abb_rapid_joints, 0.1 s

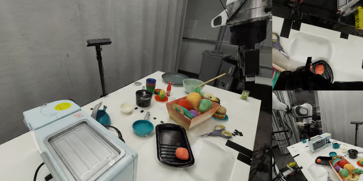R joints 5 -19 1 -135 3 100 -7, 362 55 388, -29 1 -96, -22 97 8, 88. Camera 365 543 561, 56 -68 -47, -77 -64 2
MoveAbsJ [5.2,-19.2,1.4,-135.0,2.9,99.9,-7.1], vmax, fine, tool0;
g_MoveTo 88.2;

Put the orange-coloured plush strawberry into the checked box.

MoveAbsJ [5.2,-16.8,1.7,-136.6,2.9,105.3,-6.6], vmax, fine, tool0;
